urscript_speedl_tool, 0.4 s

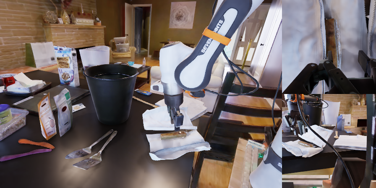R 164 390 553, 18 98 3, 15 0 -99, 49. Camera 481, 1 41 91, 100 -3 0

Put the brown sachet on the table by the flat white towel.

speedl(in_tool([-0.002, -0.014, 0.013, 0.00, -0.01, 0.00]), a=5)
rq_move(113)
